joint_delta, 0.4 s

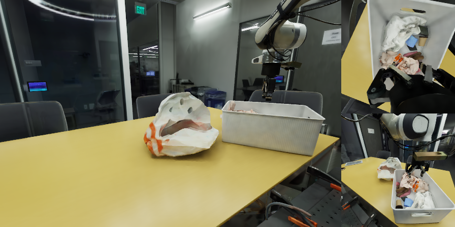R joints -19 6 -5 -125 1 130 -68, 498 -220 198, 0 3 -100, -69 72 2, 78. Camera 2 560 341, 86 -45 -25, -46 -89 -1

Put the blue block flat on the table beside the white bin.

R481422496379471552285499
